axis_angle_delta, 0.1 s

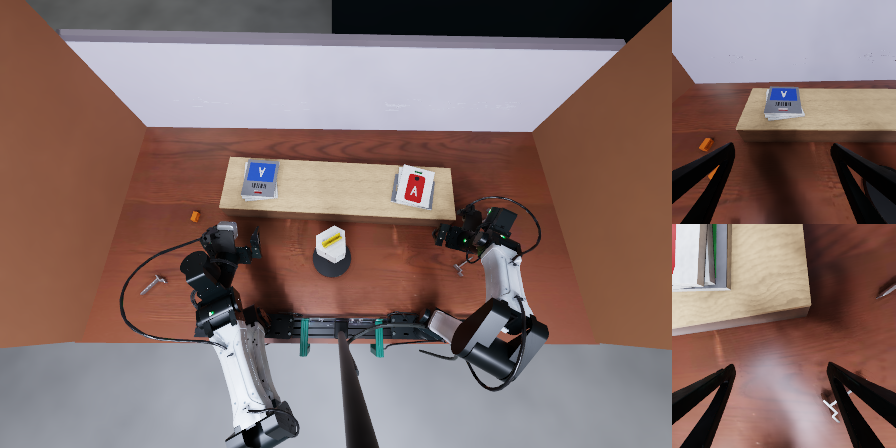R 278 -343 89, 42 12 -90, -14 -97 -19, 98. L 249 292 207, 93 -4 -37, -4 -100 0, 98. Camera 23 32 896, 34 -1 -94, 1 -100 1

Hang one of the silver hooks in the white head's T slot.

right position: -1.3 -2.4 -0.8; rotation: 0.10 0.51 -0.85 13.6; gripper: 9.8
left position: 0.0 0.0 0.0
